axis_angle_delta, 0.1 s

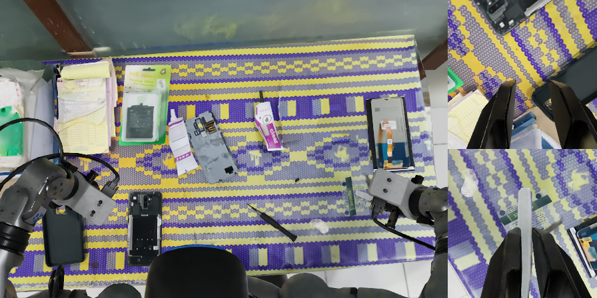R 176 -325 107, 18 38 -91, 90 -44 -1, 9. L 203 233 120, -8 -11 -99, -81 59 0, 28. Camera 109 -22 937, 21 -1 -98, -4 -100 0

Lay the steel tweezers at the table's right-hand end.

right position: -0.8 -2.1 -1.0; rotation: -0.07 0.14 -0.99 7.1; gripper: 0.3
left position: 0.0 0.0 0.0; rotation: -0.63 -0.35 -0.69 0.1; gripper: 3.0
